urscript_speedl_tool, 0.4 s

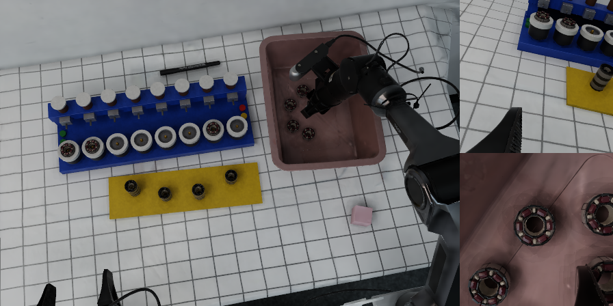R 191 921 414, -17 97 19, 74 0 67, 25. L -257 809 20, -12 37 92, 96 -21 21, 100. Camera 953, 0 95 30, 100 0 0

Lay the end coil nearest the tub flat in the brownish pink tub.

speedl(in_tool([-0.001, -0.001, 0.001, 0.00, 0.00, 0.00]), a=5) # right
rq_move(220) # right
speedl(in_tool([0.000, 0.000, 0.000, 0.00, 0.00, 0.00]), a=5) # left
rq_move(0) # left
